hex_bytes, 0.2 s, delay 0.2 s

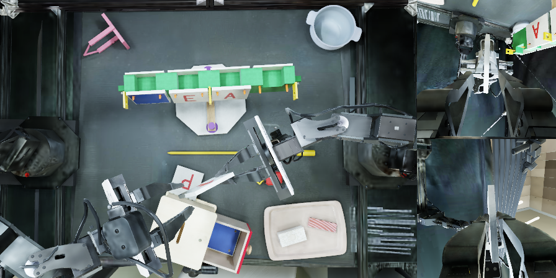R 18 552 -49, -87 27 -41, 42 -1 -91, 7. L -51 501 -79, 81 48 35, -41 4 91, 32. Camera 862, -1 100 4, 100 1 0

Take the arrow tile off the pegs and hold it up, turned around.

800800800800800800FFF7FF8028208008008007BA
